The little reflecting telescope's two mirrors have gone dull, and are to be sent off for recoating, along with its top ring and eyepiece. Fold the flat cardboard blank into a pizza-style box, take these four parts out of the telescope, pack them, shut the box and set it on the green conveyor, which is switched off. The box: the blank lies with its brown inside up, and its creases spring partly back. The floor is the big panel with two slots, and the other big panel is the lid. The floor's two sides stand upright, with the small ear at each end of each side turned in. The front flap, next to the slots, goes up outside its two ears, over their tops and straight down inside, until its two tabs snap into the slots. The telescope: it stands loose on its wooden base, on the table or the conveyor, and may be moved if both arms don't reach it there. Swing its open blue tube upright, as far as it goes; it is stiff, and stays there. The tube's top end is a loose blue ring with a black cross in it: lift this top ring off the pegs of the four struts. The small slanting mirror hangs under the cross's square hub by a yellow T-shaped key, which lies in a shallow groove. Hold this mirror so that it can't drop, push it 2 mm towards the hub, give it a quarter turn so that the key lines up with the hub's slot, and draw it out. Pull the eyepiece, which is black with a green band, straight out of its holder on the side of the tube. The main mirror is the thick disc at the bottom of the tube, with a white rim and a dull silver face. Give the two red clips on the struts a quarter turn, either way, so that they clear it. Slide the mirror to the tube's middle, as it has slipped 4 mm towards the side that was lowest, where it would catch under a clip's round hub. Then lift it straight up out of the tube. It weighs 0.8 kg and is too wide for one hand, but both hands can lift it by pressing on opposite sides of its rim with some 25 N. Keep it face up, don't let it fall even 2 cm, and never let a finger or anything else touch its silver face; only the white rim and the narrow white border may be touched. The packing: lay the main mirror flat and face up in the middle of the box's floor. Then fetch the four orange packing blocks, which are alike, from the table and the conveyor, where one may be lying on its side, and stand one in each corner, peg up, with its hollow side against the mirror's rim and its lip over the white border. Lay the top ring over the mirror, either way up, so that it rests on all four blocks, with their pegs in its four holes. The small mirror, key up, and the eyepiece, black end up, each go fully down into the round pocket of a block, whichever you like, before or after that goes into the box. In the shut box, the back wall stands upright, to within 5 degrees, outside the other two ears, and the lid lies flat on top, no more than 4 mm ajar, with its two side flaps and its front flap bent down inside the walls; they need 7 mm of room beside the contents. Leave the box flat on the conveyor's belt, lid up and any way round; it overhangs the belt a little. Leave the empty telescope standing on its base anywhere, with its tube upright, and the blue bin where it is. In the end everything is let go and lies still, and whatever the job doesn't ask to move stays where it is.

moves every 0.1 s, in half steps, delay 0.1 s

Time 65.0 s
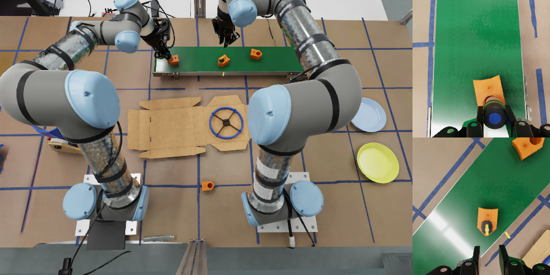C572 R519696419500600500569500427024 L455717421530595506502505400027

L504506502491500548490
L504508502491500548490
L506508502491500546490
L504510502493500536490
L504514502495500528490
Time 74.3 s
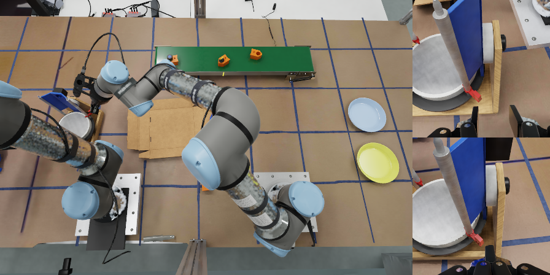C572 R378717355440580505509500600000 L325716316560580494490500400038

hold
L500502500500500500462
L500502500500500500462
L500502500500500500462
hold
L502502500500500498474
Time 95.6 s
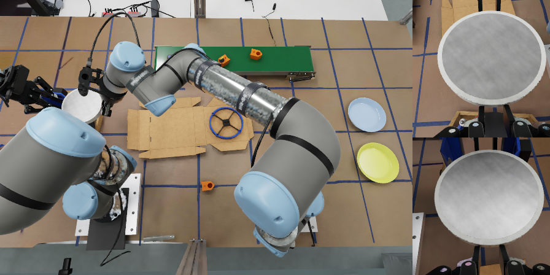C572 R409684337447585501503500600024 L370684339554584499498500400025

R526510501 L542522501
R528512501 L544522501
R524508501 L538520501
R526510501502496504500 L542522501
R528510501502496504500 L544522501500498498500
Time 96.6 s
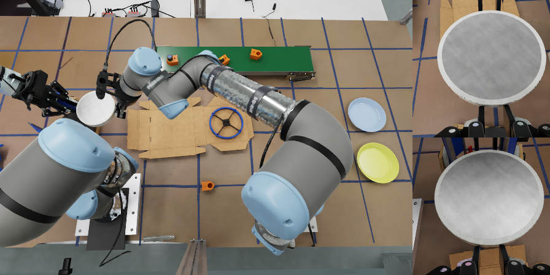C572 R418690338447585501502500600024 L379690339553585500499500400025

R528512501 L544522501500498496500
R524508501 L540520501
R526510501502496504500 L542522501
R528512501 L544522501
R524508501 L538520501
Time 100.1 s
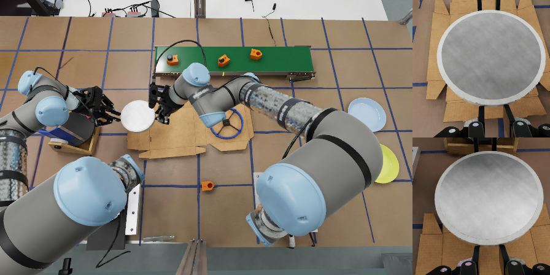C572 R450713341447585498497500600024 L411713340553584503505500400025

R526512503 L540522499
R528512503502496504500 L542524499498498498500
R522510503 L538520499
R526512503 L540522499
R526514503 L542524499
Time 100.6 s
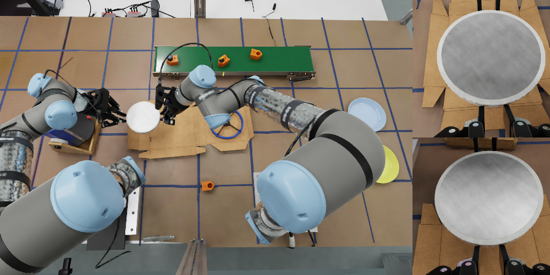C572 R455716342447585497496500600024 L416716340553585503505500400025

R522510503 L538520499
R524512503 L540522499500498496500
R526512503 L542522499
R522510503 L538520499
R526512503 L540522499
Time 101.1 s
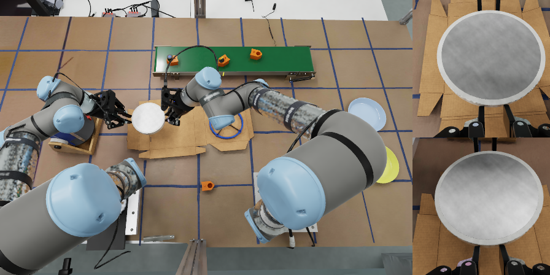C572 R459720342447584497495500600024 L420720340554584504506500400025

R528514503502498502500 L544524499
R524510503 L538520499
R526512503 L540522499500498498500
R528514503502496502500 L542522499
R522510503 L538520499
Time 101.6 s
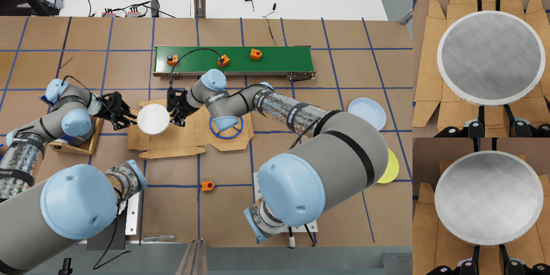C572 R464723343447585497494500600024 L425723340554584504507501400025

R526512503 L540522499
R526514503 L542522499
R522510503 L538520499
R524512503 L540520499
R524512503 L540520499498498498500
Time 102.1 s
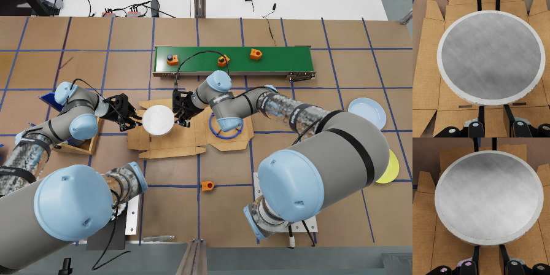C572 R468726343447585497493500600024 L430726340553584505507501400025

R522512503 L538520499
R522512503500498504500 L538520499
R522510503 L536520499
R520510503 L534518499
R518510502 L532516499
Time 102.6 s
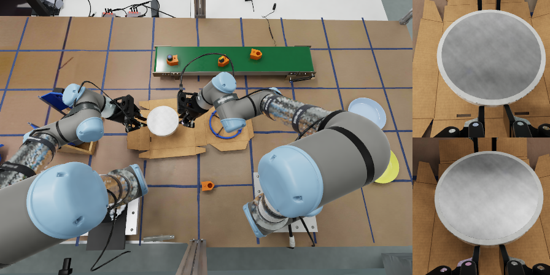C572 R472729344447585496493500600024 L434729341553585505508500400025

R516508502 L530514499
R514508502 L530512499
R512506502 L528512499
R510506502 L526512499
R508504502502498504500 L524510499500498496500
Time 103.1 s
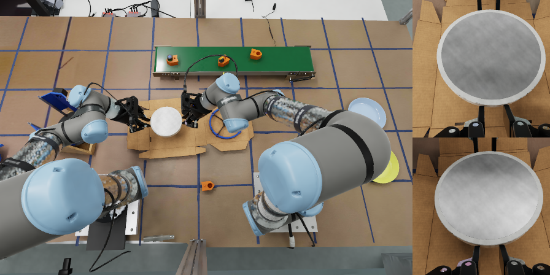C572 R476731344447585496493500600024 L437731341553585505508500400025

R508502502 L522510497
R506502500 L520508497
R504500500 L520506497
R504500500 L518506498
R502500500 L518506498
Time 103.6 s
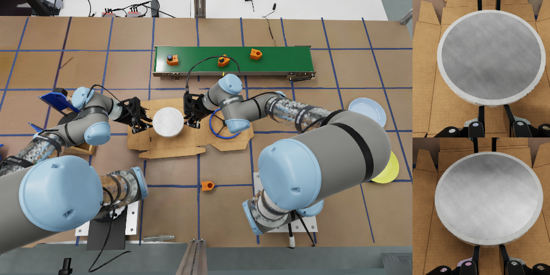C572 R477732344447584496492500600024 L439733341553584506509501400025

R502500500 L516506498
R502498500 L516504498
R500498500 L516504498
R500498502 L516504498
R500498502 L516504498
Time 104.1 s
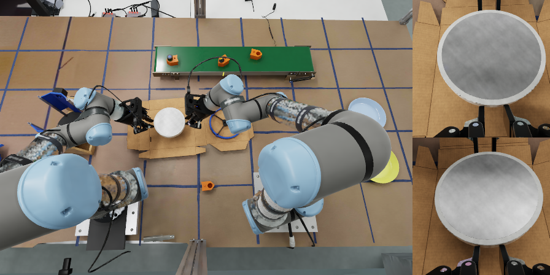C572 R478733344447584496492500600024 L440734341553584506509501400025

R500498502 L516504498
R502498500 L516504496
R502498500 L516504496
R502498500500498502500 L516504496
R502498500 L516504498
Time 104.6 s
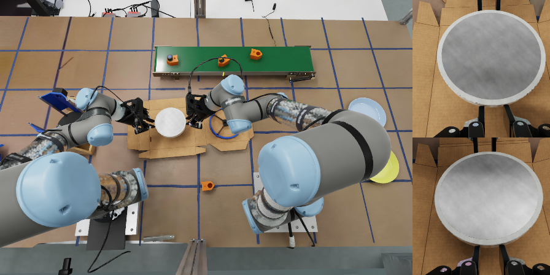C572 R479734344447584496492500600024 L441734341553584506509501400025

R500498500 L514504498
L512502498
R496496500 L512502498
R496496500 L510500498
R494494500 L510500498
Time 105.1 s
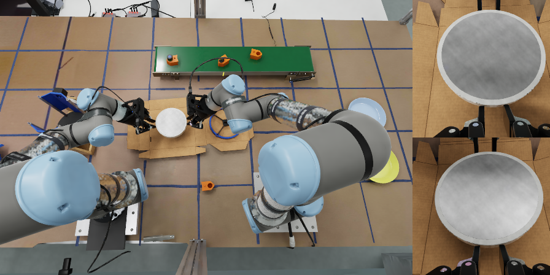C572 R480734344447585495491500600024 L441735341553584505510500400025

R494494500 L510500498
R494494500 L510500498
R494494500 L510498498
R494494500 L508498498
R494494500 L508498498
R494494500 L508498498
R494494500 L508498498
R494494500 L508498498
R494506500 L508510498
R492516500 L508520498
R492524500 L506530498
R492528500 L506534498
R492528500 L506534498
R492528500 L506534498
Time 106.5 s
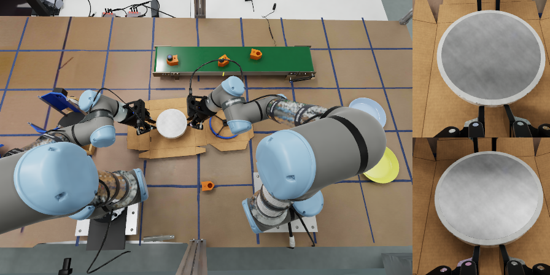C572 R480738344447585495491500600024 L441738341554584506509500400025

R494526500 L506530498
R494522500 L506528498
R494520500 L506524498
R494516500 L504522498
R494514500 L504520498
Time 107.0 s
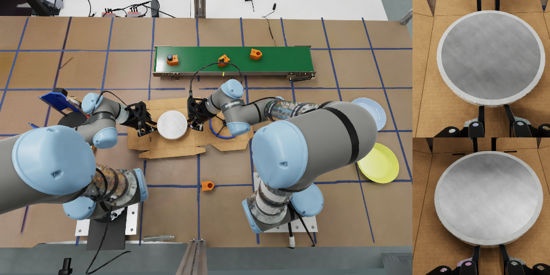C572 R480742345447585495492500600024 L441742341554584506509500400025

R494512500 L504518498
R494510500 L504518498
R494510500 L504516498
R494508500 L504514498
R496508498 L506512498
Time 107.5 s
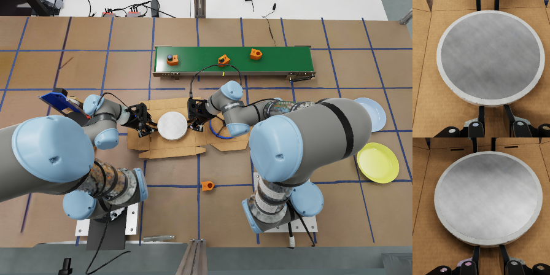C572 R480745345447585495491500600024 L441745341554584505509500400025

R496504498 L506510498
R496502498 L506506498
R496500500 L506504498
L502502498
R498496500
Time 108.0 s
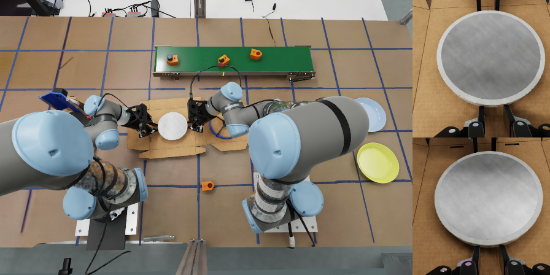C572 R480746345447585495491500600024 L441746341554584506509500400025

R500496500 L500502498
R504496502 L498502498
R506496502 L496502498
R506498502 L494502498
R508498502 L492502500
R510498502 L490502500
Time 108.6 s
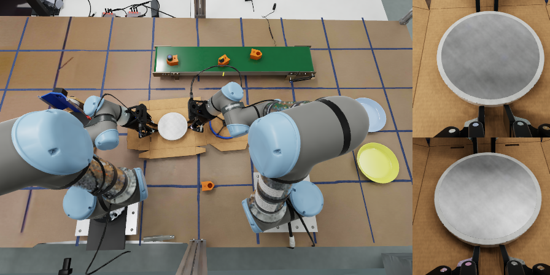C572 R480746345446584495491500600024 L441746340554584505509500400025

R510498502 L490502500
R510498502 L490500500
R508498502 L492500500
R506498500 L494500500
R504498500
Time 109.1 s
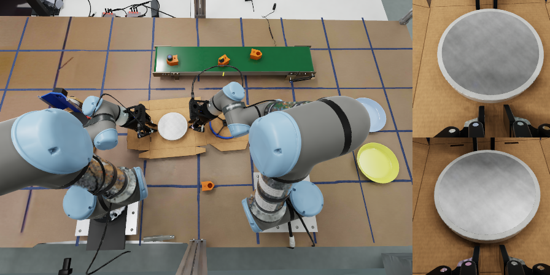C572 R481746345446584495491500600024 L440746340555584505509500400025

hold
hold
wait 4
R502478500500500500506 L498478502500500500506
R506456500500500500506 L494454500500500500506
R508428500500500500506 L492426500500500500506
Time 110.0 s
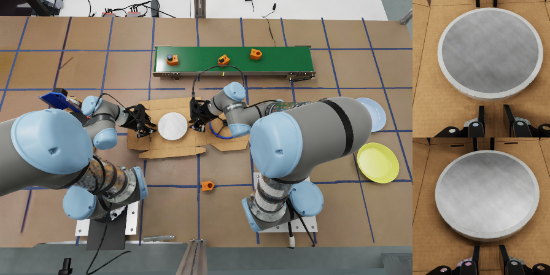C572 R482745345446584495491500600024 L439745340555584505509500400025

R510406502500500500506 L490404500500500500506
R506406498498512500500 L490408510494502504500
R504414492496522500500 L492418518488502508500
R500436486494540498500 L491440534480506515500
R497456478492552498500 L493460546471508519500
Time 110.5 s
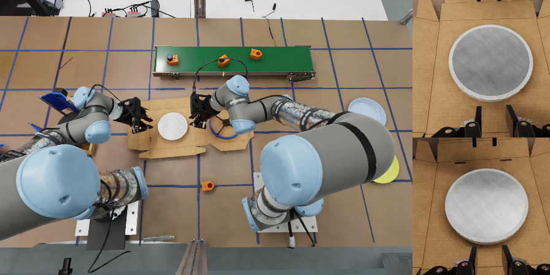C572 R483731344446584499500501600030 L437732343552585501508496400031

R493474468488574498500 L492480570459510529500
R489486460484594496500 L490496588447514535500
R487494454482610496500 L489506608437516542500
R485498450480622495500 L489514622431520548500
R485498446480630497500 L488516628427520550500
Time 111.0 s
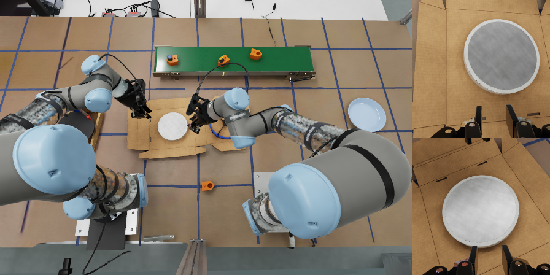C572 R482729339451586515541507591030 L436731354537590476504473404031

R486500444480634497500 L488516630425522552500
R486500442480636501500 L489516622431520548500
R484500440480640505500 L489514612435518544500
R484502438482640514500 L492512580453514533500
R482502437483642522500 L497508552469510521500
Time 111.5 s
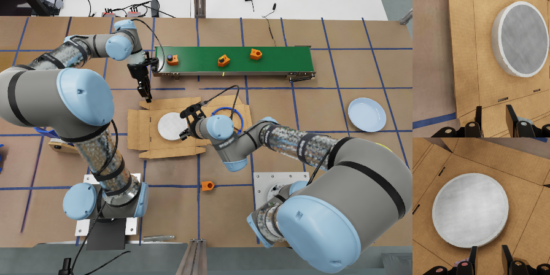C572 R480729331469589532588515545030 L433733373512581442506441419031

R482504437485642532500 L499506528482506512500
R480506435489640542500 L502504512492502506500
R480508435495638552500 L502502504
R480510435498636560500
R480512435502634564500
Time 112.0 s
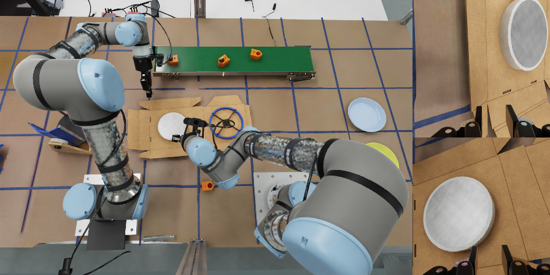C572 R478730322480587544593532479030 L433733376506577436507436424031

R482514433506632568500
R482514433508632570500
R482514433508632570500
R482512439508624566500
R482512441508618564500
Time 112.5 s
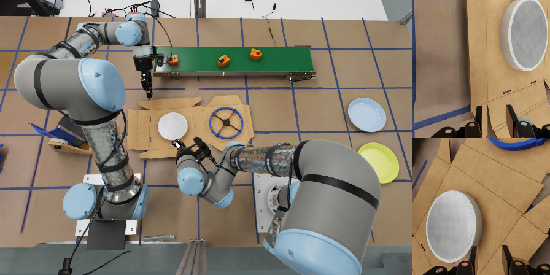C572 R475732313486581558549556433030 L433733376506577436508436424031

R485510456507590548500
R489506468507562534500
R493504480505536520500
R496502490504518510500
R498502494502508504500
